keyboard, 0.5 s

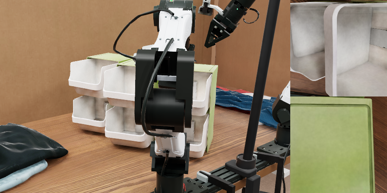R 205 155 1174, -55 82 18, 30 0 95, 93. L 85 227 966, 7 73 67, 23 -67 71, 92. Camera 489, 0 27 96, 100 0 0

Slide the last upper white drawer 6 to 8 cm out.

esc
